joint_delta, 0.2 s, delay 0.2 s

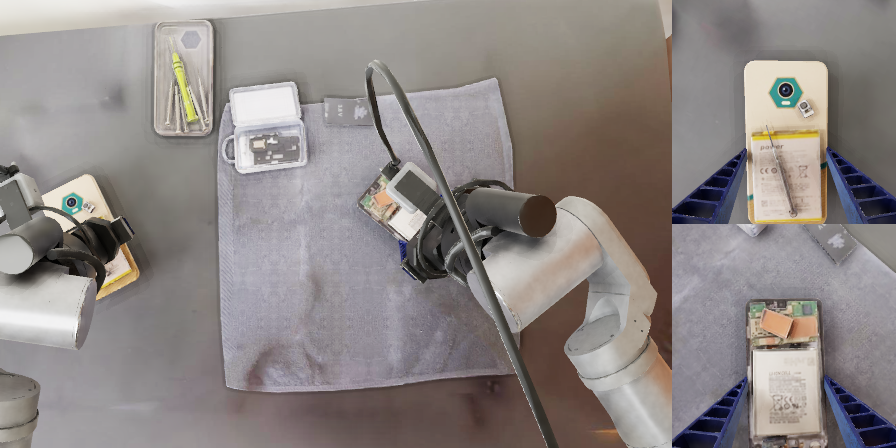R joints -30 -28 24 -94 -38 77 -103, 422 -124 41, 30 32 -90, 72 -69 0, 75. L joints -21 26 -6 -96 14 87 50, 422 314 38, 35 17 -92, 43 -90 0, 78. Camera 313 -29 861, 14 2 -99, -6 -100 -3

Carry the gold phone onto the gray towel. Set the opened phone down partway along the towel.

R451514548541444499376489 L585541478391560477598486
